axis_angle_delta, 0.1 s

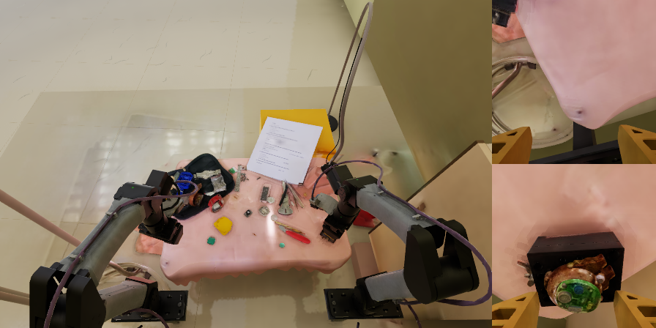R 216 -260 53, -1 0 -100, 75 -67 -1, 47. L 178 270 101, 0 1 -100, -33 -95 0, 55. Camera -114 20 894, 57 1 -82, -1 -100 -1

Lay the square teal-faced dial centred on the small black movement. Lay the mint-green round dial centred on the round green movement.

right position: 0.0 0.0 0.9; rotation: -0.38 -0.92 0.00 0.2
left position: 0.0 -0.4 1.0; rotation: 0.49 -0.80 0.35 0.2; gripper: 5.5
